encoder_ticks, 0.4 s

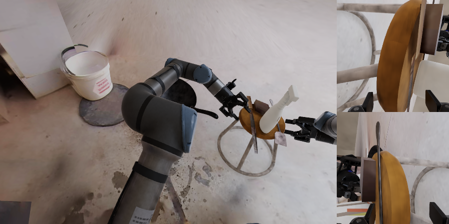R joints -140 -126 -97 -74 155 -37, 450 -618 192, 57 73 -38, -15 -36 -92, 74. L joints -117 -154 -40 -113 29 28, 513 -428 203, -66 -65 -38, -12 -41 90, 73. Camera -4 -9 826, 66 -6 -75, -5 -100 4
454,610,941,1207,3808,1630,74,715,297,1596,764,2376,2363,73

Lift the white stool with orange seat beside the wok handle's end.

424,622,987,1097,3794,1574,75,737,289,1653,680,2390,2396,75
